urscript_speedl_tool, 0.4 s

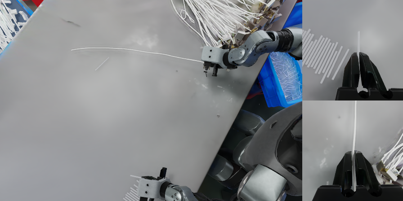R 211 691 293, -43 87 24, 20 -17 97, 3. L -26 720 -131, -66 74 16, 21 -1 98, 4. Camera 773, 0 98 21, 100 0 0

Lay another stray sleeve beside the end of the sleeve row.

speedl(in_tool([0.000, 0.000, 0.000, 0.00, 0.00, 0.00]), a=5) # right
rq_move(255) # right
speedl(in_tool([-0.031, 0.004, -0.036, -0.11, 0.04, 0.13]), a=5) # left
rq_move(255) # left
